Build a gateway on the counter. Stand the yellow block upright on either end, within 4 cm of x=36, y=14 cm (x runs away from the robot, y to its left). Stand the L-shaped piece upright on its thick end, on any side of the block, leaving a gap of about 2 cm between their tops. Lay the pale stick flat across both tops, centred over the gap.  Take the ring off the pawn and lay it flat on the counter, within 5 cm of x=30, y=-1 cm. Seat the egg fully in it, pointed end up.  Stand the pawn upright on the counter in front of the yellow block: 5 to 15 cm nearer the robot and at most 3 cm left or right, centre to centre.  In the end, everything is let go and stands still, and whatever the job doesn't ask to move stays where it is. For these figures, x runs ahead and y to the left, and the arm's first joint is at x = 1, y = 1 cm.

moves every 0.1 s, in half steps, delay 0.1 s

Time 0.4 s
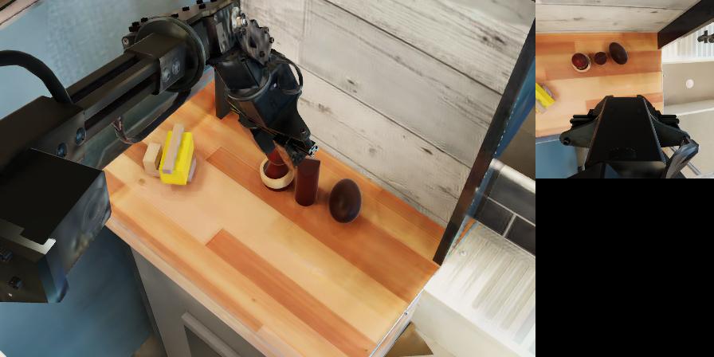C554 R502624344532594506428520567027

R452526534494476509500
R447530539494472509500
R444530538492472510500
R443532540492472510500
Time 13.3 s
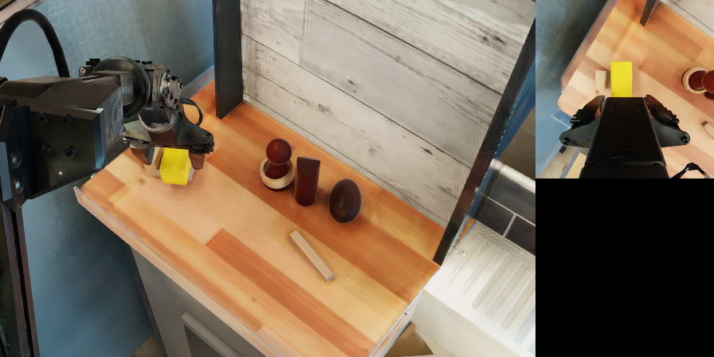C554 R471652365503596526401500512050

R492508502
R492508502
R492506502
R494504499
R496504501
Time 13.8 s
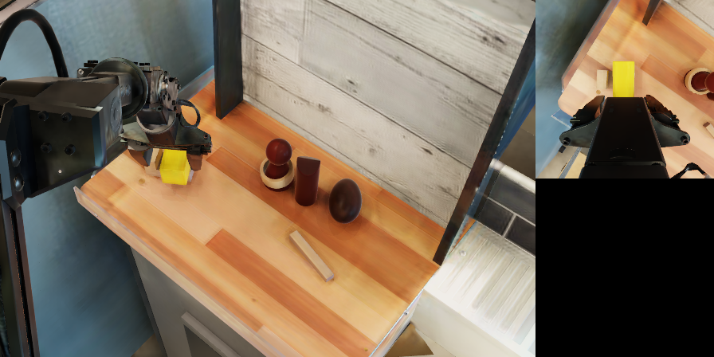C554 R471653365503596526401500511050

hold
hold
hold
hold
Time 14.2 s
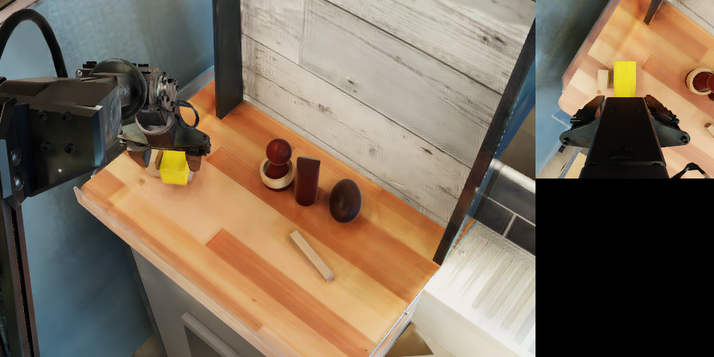C554 R471653365503596526401500510050

R504508499500502502500
R508518498498504502500
R510524498
R510524500
R508518500
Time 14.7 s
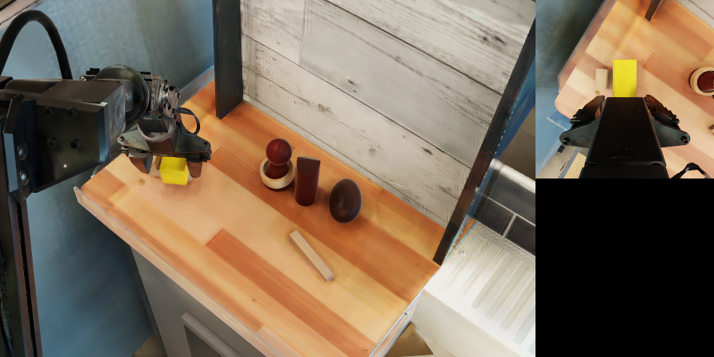C554 R471657364503597525401500510050

R506512499
R506504499500504502460
R506500501502502502460
R504500501500502500465
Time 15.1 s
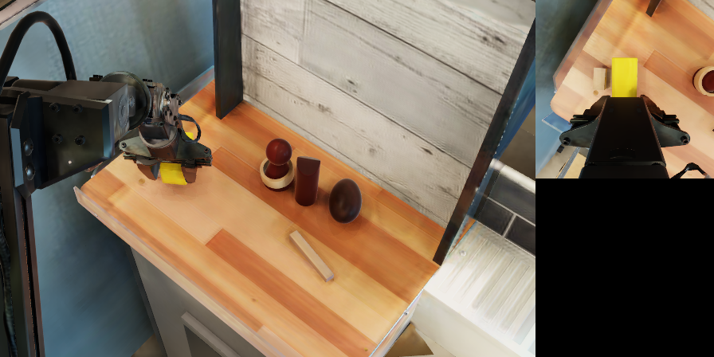C554 R471659365503597525401500510029

R504500499498502500472
R504500499500502500472
R504500499500502500472
R504488499
R504476499
R504454501
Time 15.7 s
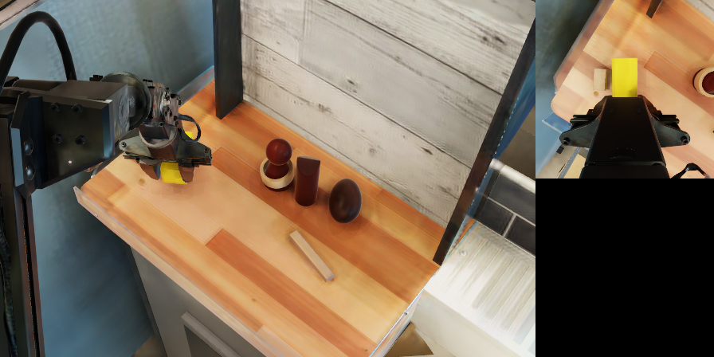C554 R471659364503597525401500510029

R504438501
R504448507
R506472507505500497490
R505490503
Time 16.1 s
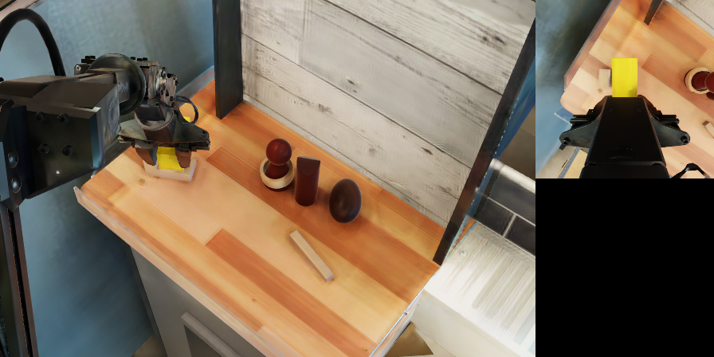C554 R470652365503597525401500510029

R502492502
R504490501
R504492501
R500494502
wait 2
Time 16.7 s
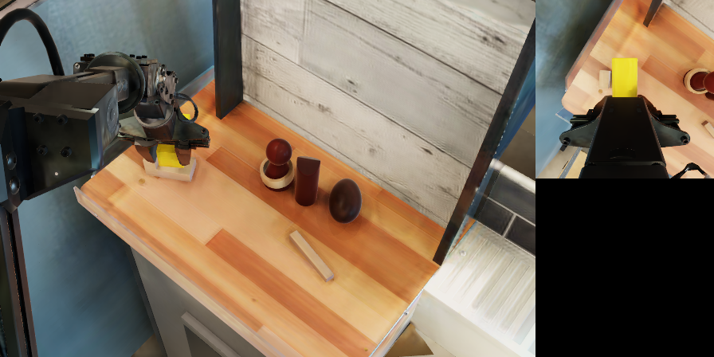C554 R470651365503597526401500511029

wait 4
R502498498491496496490
R499494496484488491490
R500494498477482488490
R497498495471478486490
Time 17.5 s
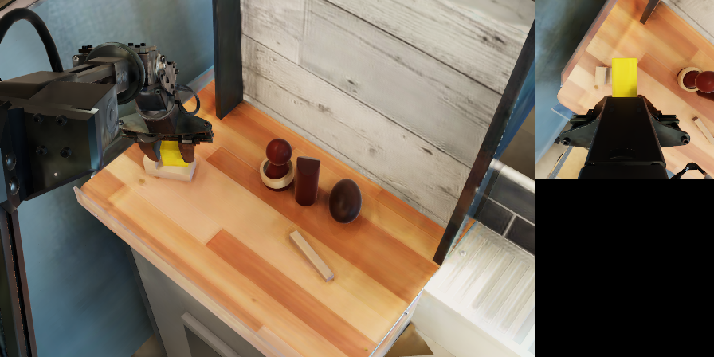C554 R472649364506598518400505507029

R499500494470476484490
R498506490469476486490
R498508490469476486490
R500508490469474486490
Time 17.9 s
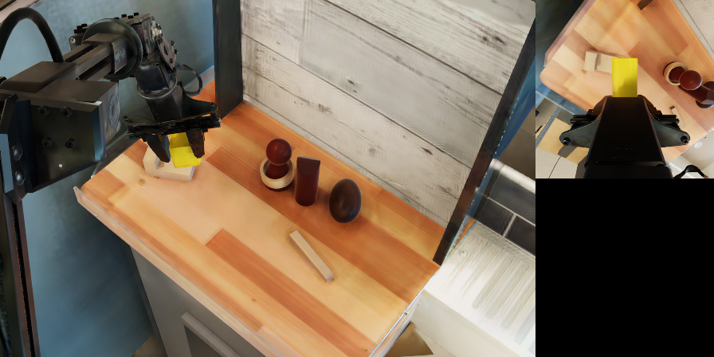C554 R476646362518598496402517490029

R503508487468474484490
R505508487468476484490
R508508488469474486490
R512508489468476484490
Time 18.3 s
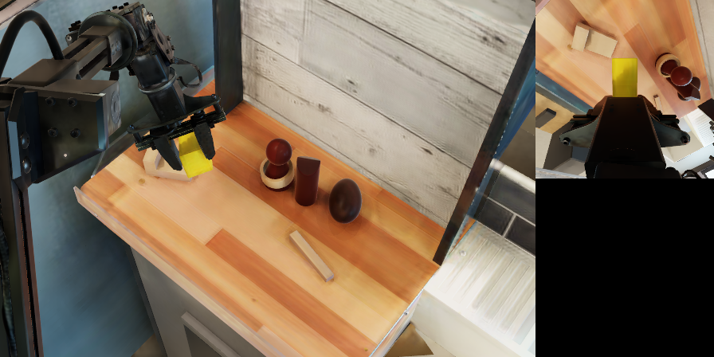C554 R479646358531593479408524469029

R514508487468476484490
R515510485466476484490
R516510487466476484490
R514510487468476484490
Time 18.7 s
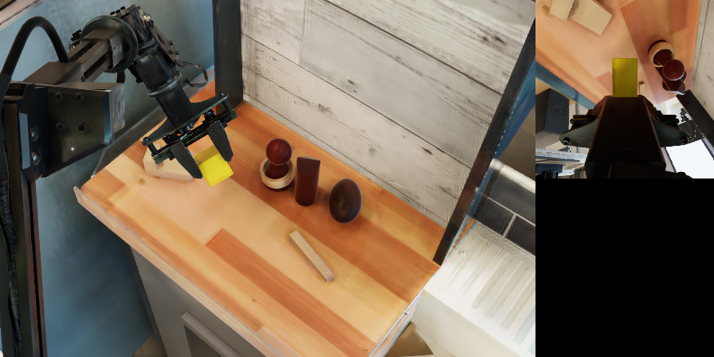C554 R484645355544583466416526453029

R514514487468478484490
R514514487467478486490
R512514489469476486490
R512516487468476484490
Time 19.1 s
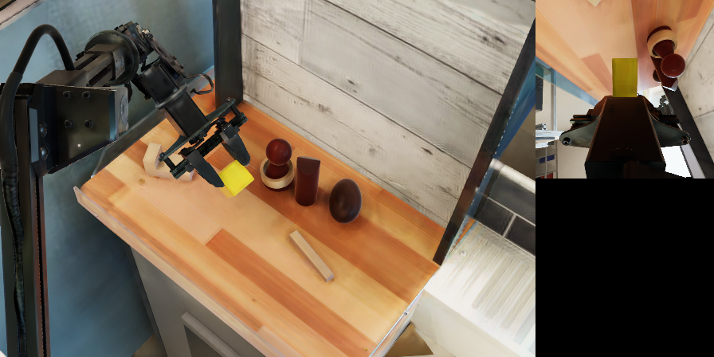C554 R490646353559569457427523436029

R508518488466478484490
R506520491466478484490
R506520491466476484490
R504520491464476485490
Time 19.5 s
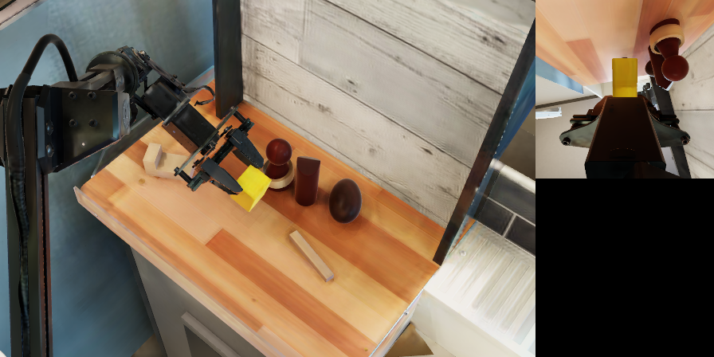C554 R494646351573552455440517422029

R500522492464478485490
R498524492464478485490
R494528493471480488490
R491532496478484492490
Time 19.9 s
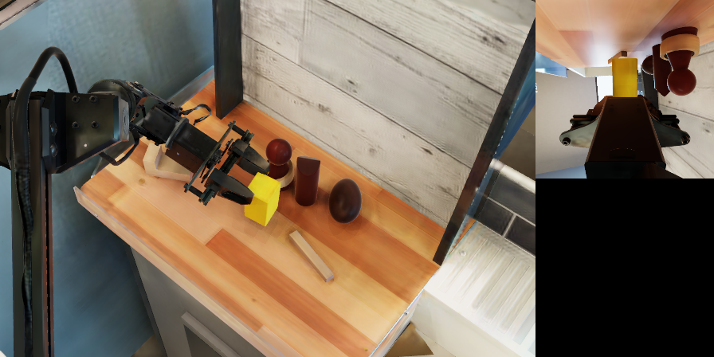C554 R497649350584533457452506412029

R491530498485492495490
R491528498492496500490
R491518498494496501518
R492510500496496501518
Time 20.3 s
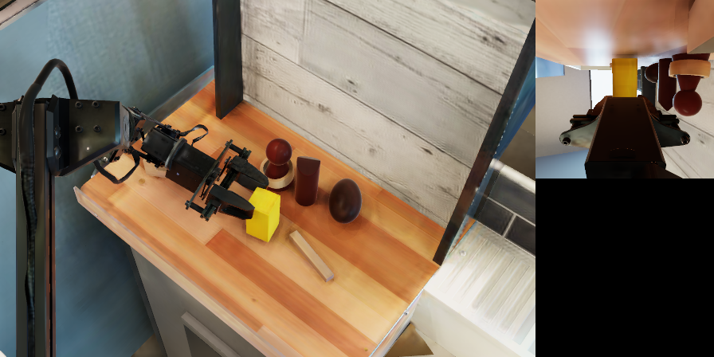C554 R497653349586527457456500410031

R492508500496496501514
R492508502
R492508502
R492508502
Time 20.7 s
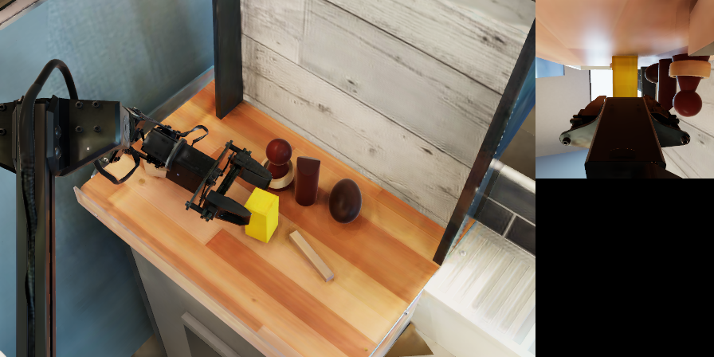C554 R497653349586527458456500410045

R494506499
R493496504
R491482506502502500500
R484466511
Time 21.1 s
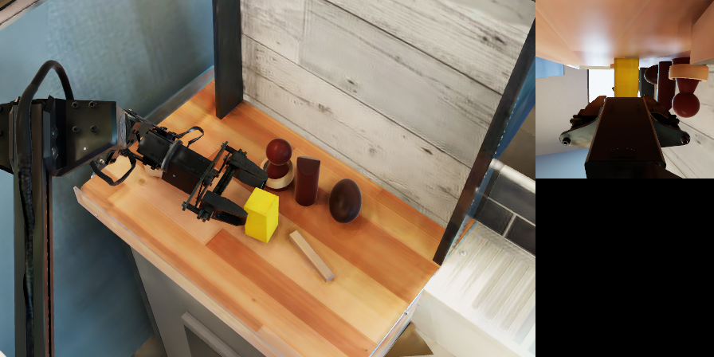C554 R495653349587526458457498410045

R477452515505504503500
R482466514507502503500
R491482506
R496494501
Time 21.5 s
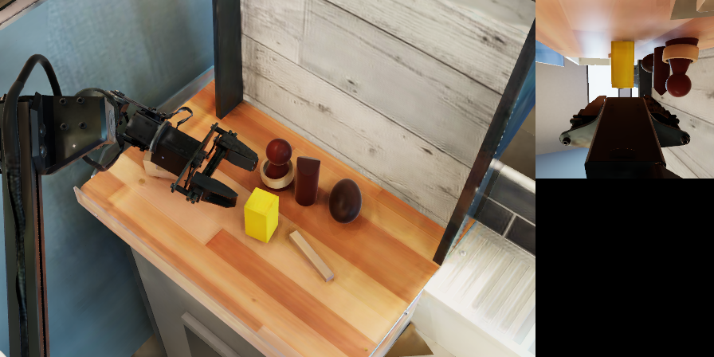C554 R493648352587526459458499409045

R498496498
R498494500
R498494500
R498496500
hold
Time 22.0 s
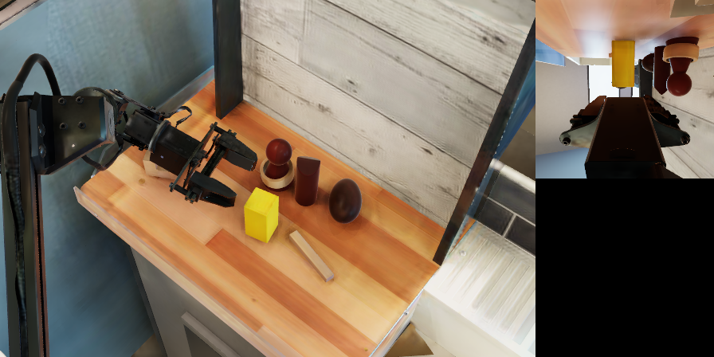C554 R493647351587527458457499410045

hold
hold
hold
R509494514503496514510
R518486527508494527510
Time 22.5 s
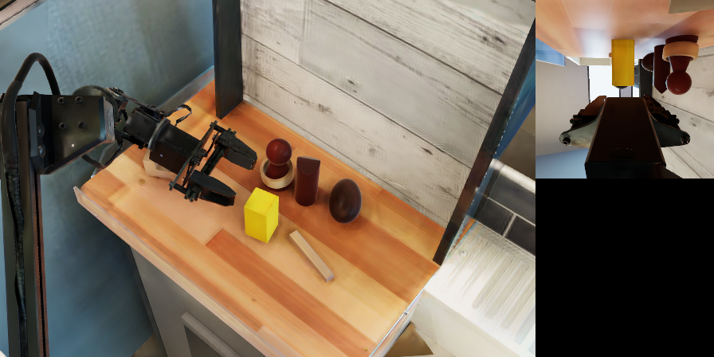C554 R492647352586528458457496410050

R522492549514496530506
R521508561516496527500
R525516552513498522500
R523532530508500517500
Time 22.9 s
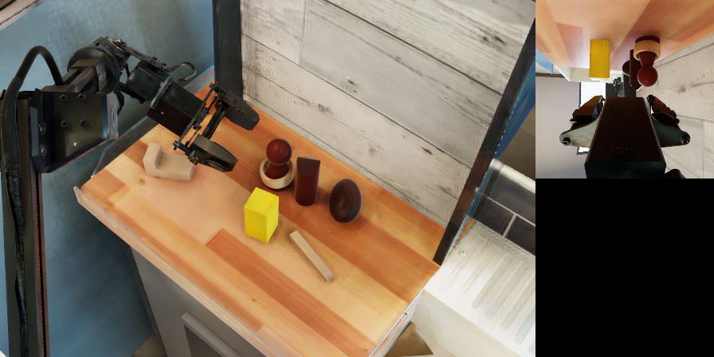C554 R493644363582547467463499407055

R517544515505500513500
R514542507502500512500
R511534506502500510500
R513530505501500506500
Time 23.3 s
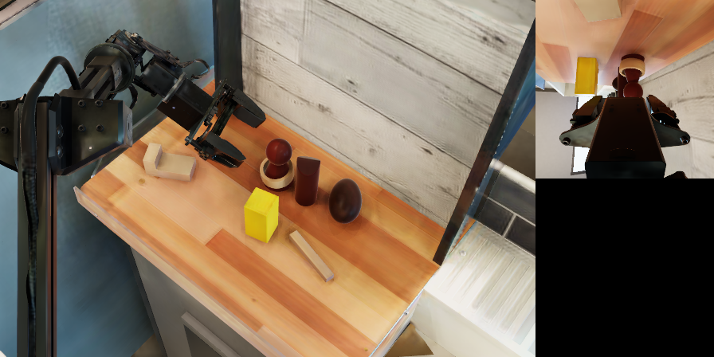C554 R494649367577556470464499407055

R513526503501500506500
R513524503499500506500
R513524503499502506500
R513524503501502506500
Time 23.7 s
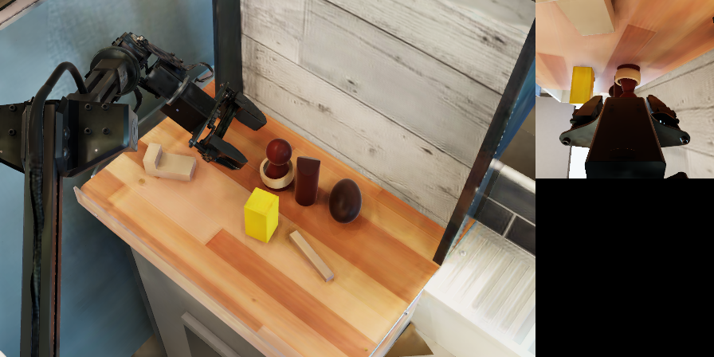C554 R494653368575560471465499406055

R513522502
R512518498
R511512496
R509510496
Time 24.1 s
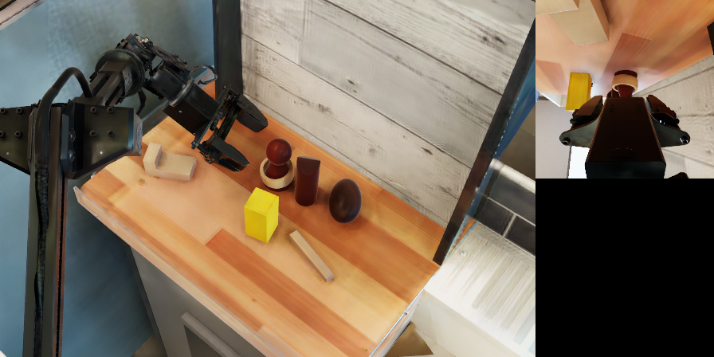C554 R494655369574561472465499406055

R509512496
R510510498
R509508496
R505504497
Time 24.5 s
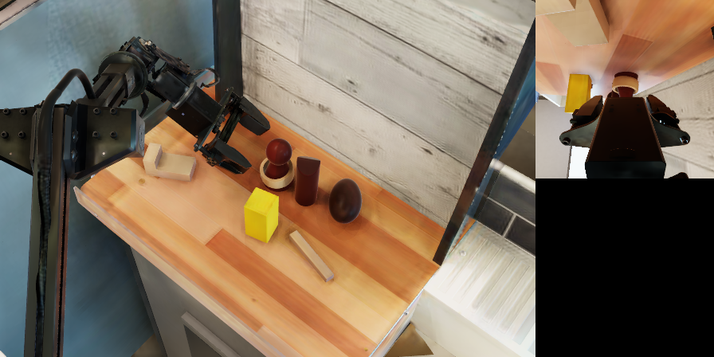C554 R495656369574561471465498406055

hold
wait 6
R519516492
R540532484501500496500
R541532481
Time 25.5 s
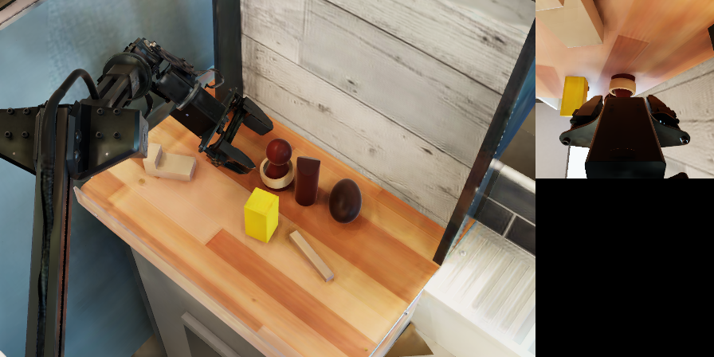C554 R497657369573563473466500406055

R535526481
R524514489
R515508495
R507504496500500500460
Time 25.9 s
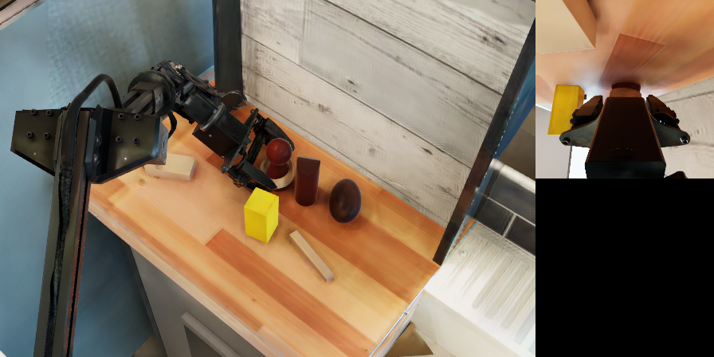C554 R503663366573563472464499407055

R504502497500500498460
R502498500500500498460
R502498500500500498460
R502498500500500498460
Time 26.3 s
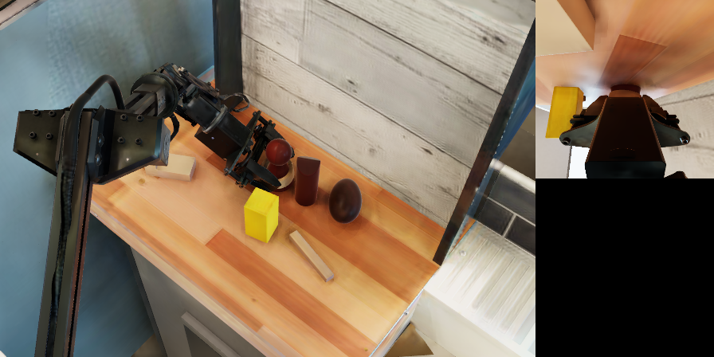C554 R503663366573563472464499407041

R504498499500500498460
R502486498
R502474500
R502454500500502502490
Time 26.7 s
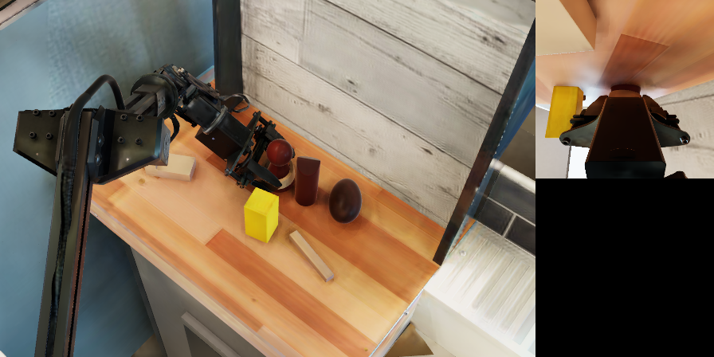C554 R503663366573562471465498406041

R500440498
R501432504
R500434502
R500436502
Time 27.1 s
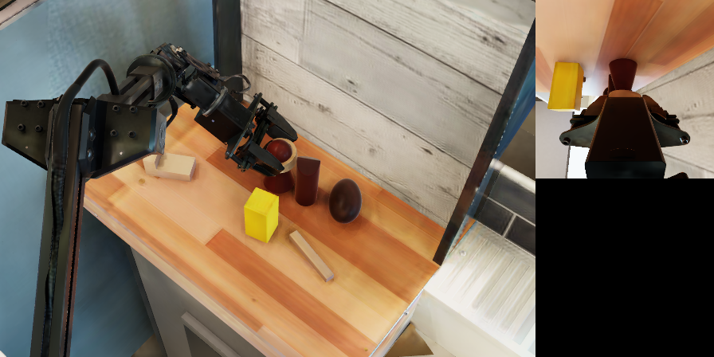C554 R504652366574562473466499406041

R500438500
R500460500
R500482498
R500492498
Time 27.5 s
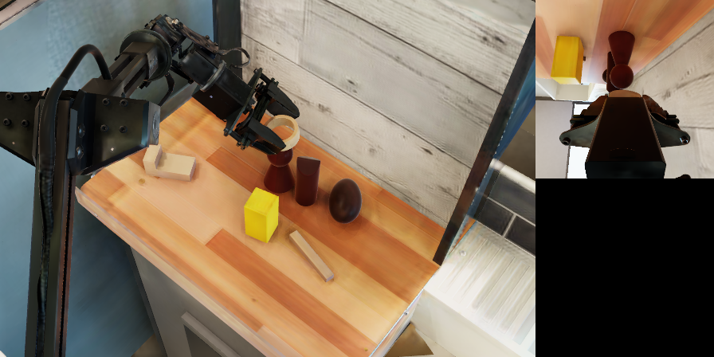C554 R504645366574562473466501406041

R498494498
R498492500
R498494500
R500494500
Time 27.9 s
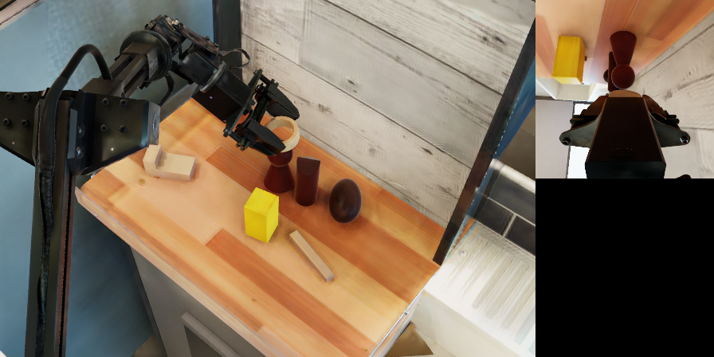C554 R504645366574562473465500406041

hold
hold
hold
hold
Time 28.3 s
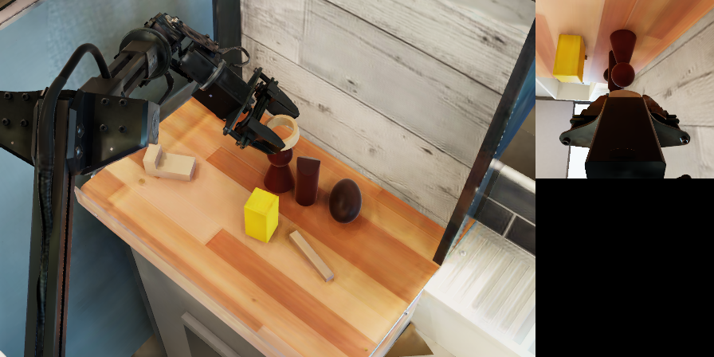C554 R504645366574562473465500406041

hold
R504488491506500499490
R507474486514500497490
R521472465513506495490
R530476447509508496490
R533482442507510496490
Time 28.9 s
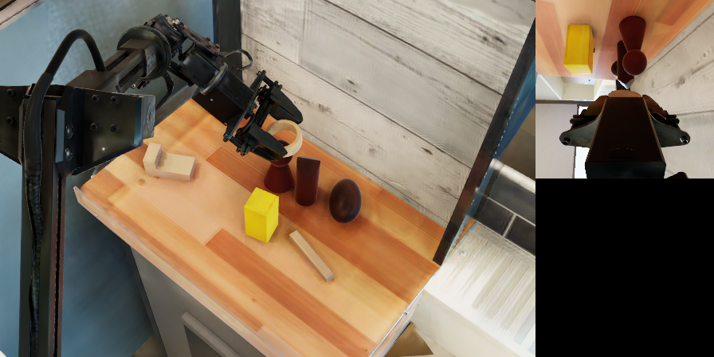C554 R506641358573563472461504408041

R535492440505510495490
R534500438502512498490
R532504436502512500490
R534512436502512498490
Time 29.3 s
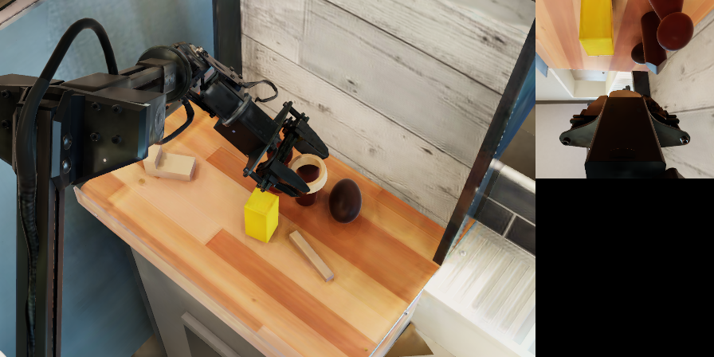C554 R512641345571562467453506412041

R533518434498514500490
R532522436498514500490
R521512461500510500490
R519520463498510500490
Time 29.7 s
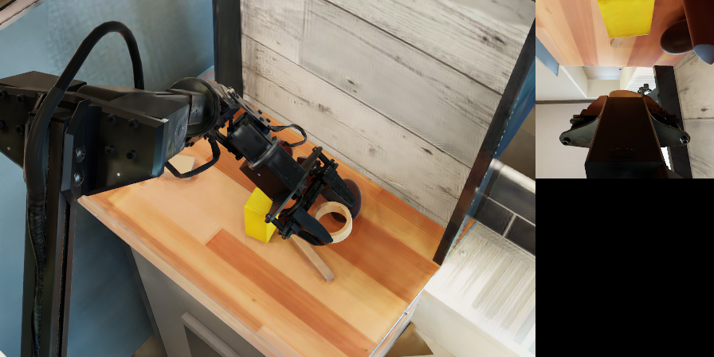C554 R517644333567561459445504416041

R521534455498512502490
R525546442496514503490
R519530461498510500490
R514544471496508503490
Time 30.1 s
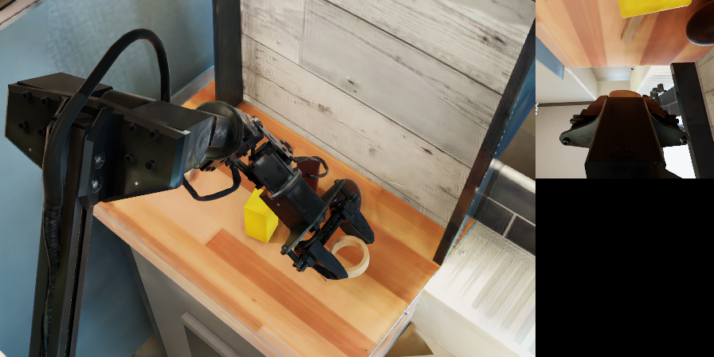C554 R521648326564562455439504421041

R511562473497508505490
R510566471495508505490
R506554480
R502550491
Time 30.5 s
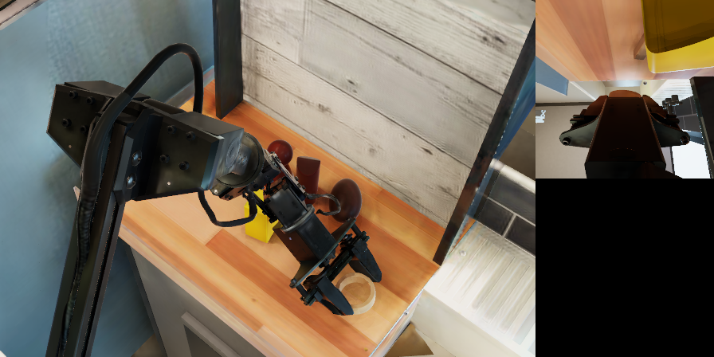C554 R523659321559562449434501425041

R500538498
R499528496
R502516502502498500516
R502510502502498500516
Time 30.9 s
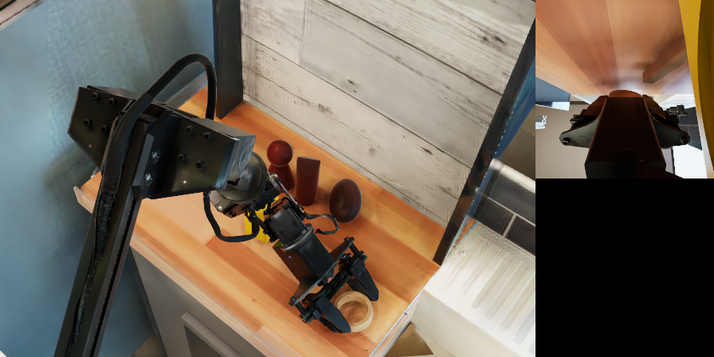C554 R522663320559562449434500424042

R500508502500498500513
R500506502
R500508500
R500506500
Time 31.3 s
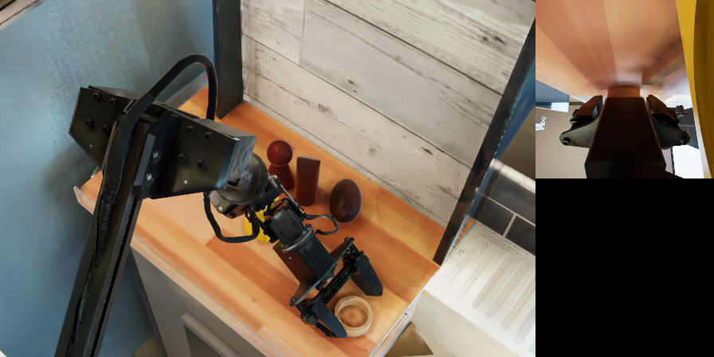C554 R522663320560562449435500424055

R500506500
R494494501498500502500
R488484502
R482464504498500500500
R473452508496498503500
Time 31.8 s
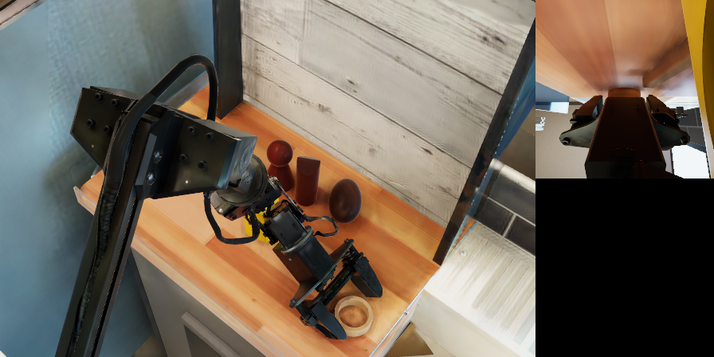C554 R522663320559562449435500424055

R482462510
R489482508
R491494504
R493496504
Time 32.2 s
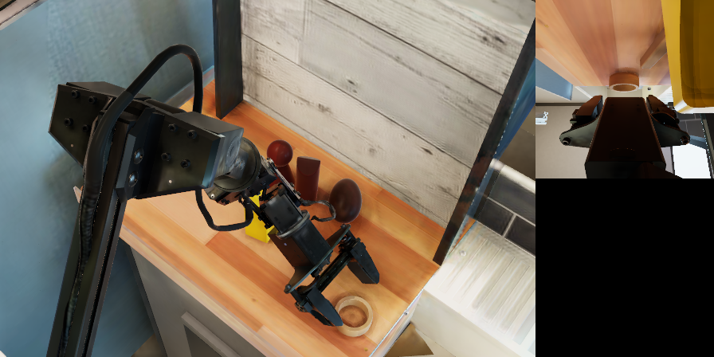C554 R521659321559563449435500424055

R495496503
R495496503
R496498501
hold
hold
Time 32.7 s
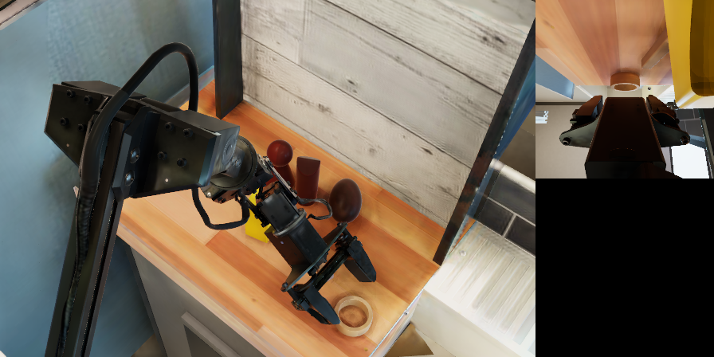C554 R520658321559563449435500424055

hold
R497484505504496511493
R493468507510492520493
R487456525519490525496
R477456537523490530500
R468462545520490529500
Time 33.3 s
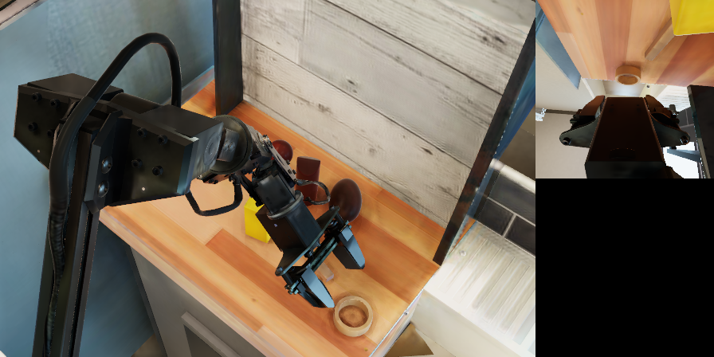C554 R516652324551574455441492420049

R462468553519490525500
R470478545516492517500
R465482548513492516500
R456484554514490520500
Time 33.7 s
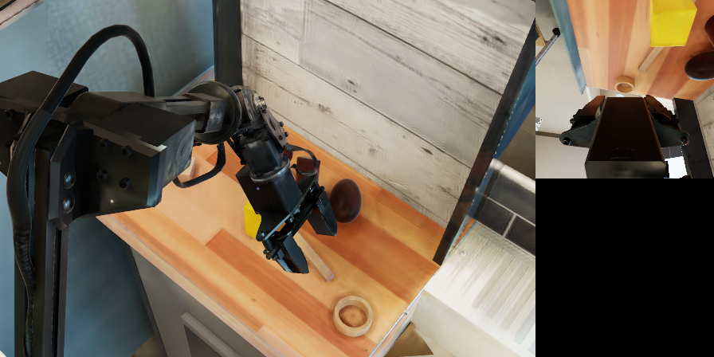C554 R509648331538586465447490416049

R452486557514488520500
R450490557514488520500
R449494558512490520500
R447496558512490520500
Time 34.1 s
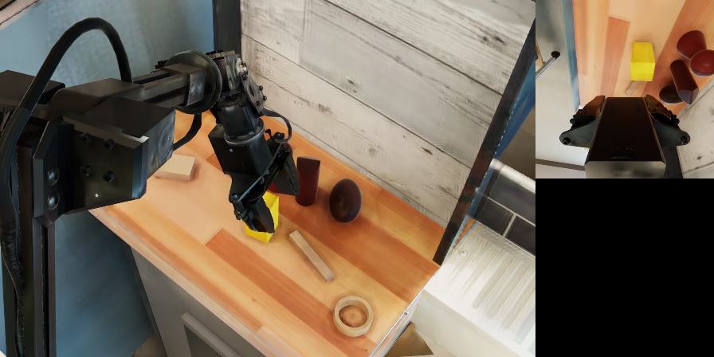C554 R499645343526594478454492411049

R468500535506494511500
R468506533504494511500
R456512544508492519500
R449514551510490520500
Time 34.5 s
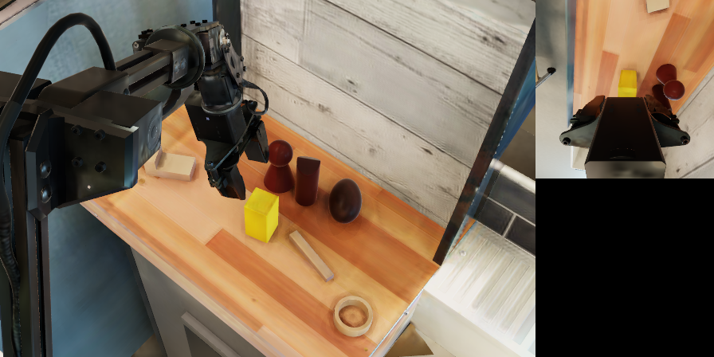C554 R490644353514598487460494408049

R449520551511488522500
R450524553511488524500
R457526541508492521500
R466530534508492519500
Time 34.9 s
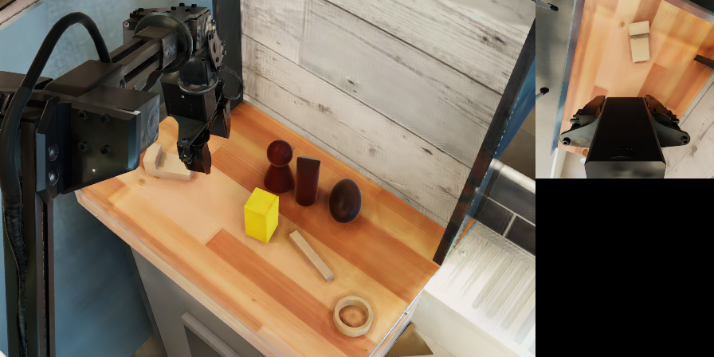C554 R479646362498600495468494405049

R473530530508492519500
R479532525508494517500
R486524519506496511500
R493524514506496509500
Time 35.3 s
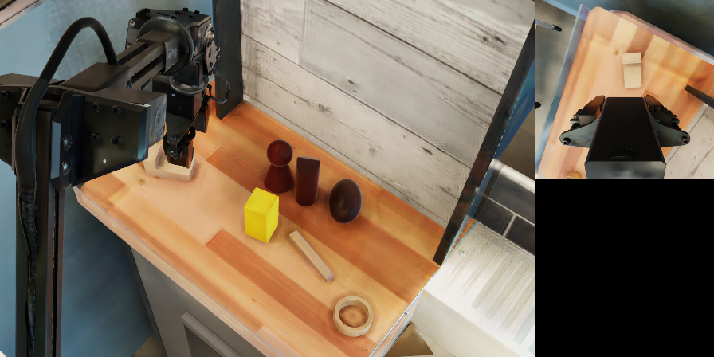C554 R474651367486599499474495403049

R494526511506496511500
R497524507504498509500
R501522506504500507500
R503520505504500507500
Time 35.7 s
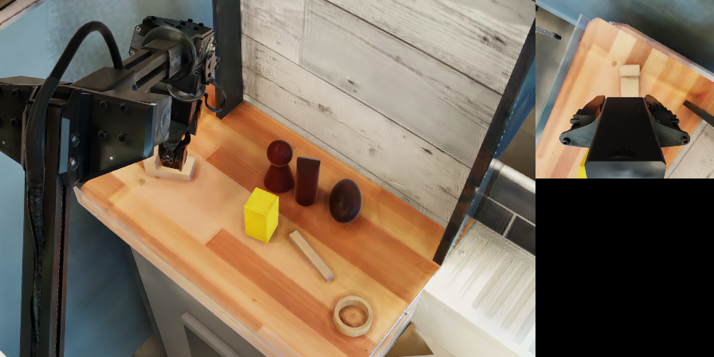C554 R471654369479598502479497402049

R504520507504498507500
R506522507504498507500
R507516505
R511510502
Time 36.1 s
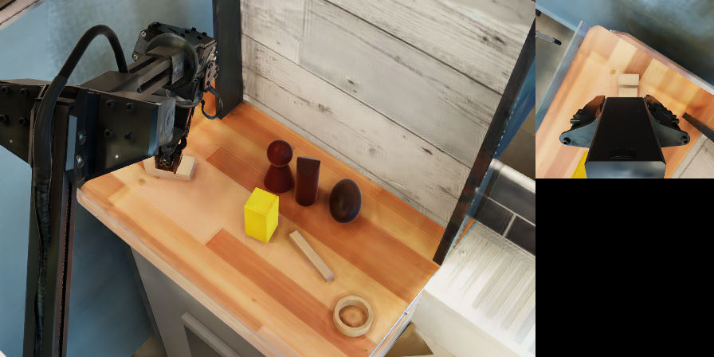C554 R469657369474596503483498401049

R513508502
R511506502
R513506502
R513506502
R510504500
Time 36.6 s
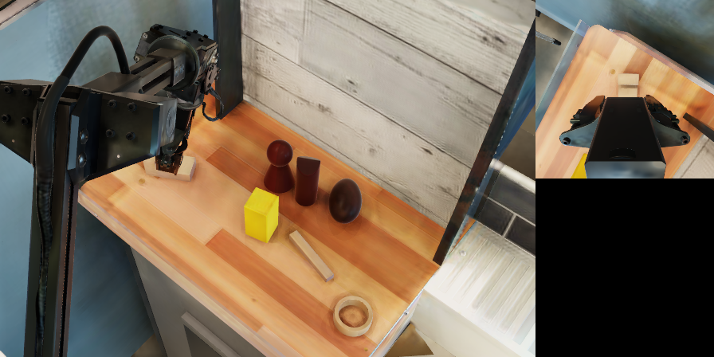C554 R470657370474596503482498402049

R506502501
hold
hold
hold
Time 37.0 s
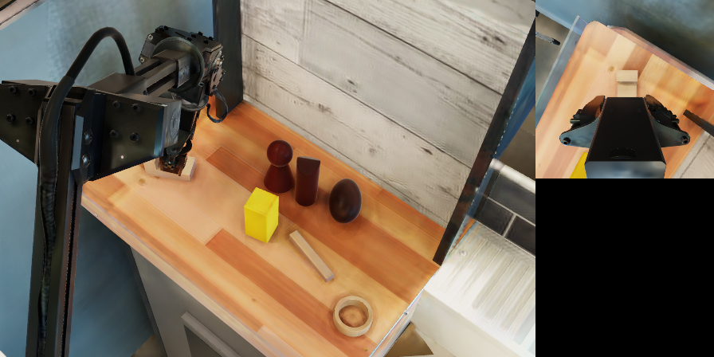C554 R471657370474597503481499402049

R490518502502498502500
R478534502502496502500
R479538498
R481536498
R485524499
